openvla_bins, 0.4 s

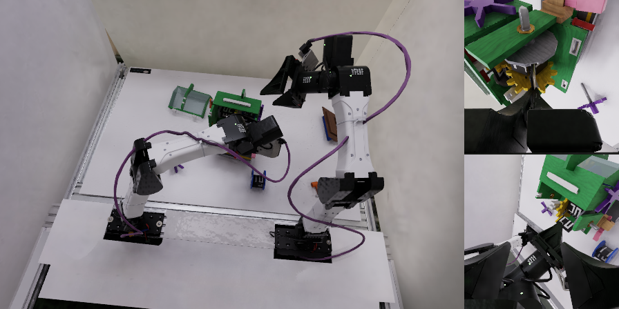R 114 -173 708, -75 -15 65, 60 25 76, 71. L 21 -70 832, 10 -18 98, -22 95 20, 2. Camera 922, 2 -47 -88

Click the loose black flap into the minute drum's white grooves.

128 128 128 128 128 128 207 128 128 128 128 128 127 0
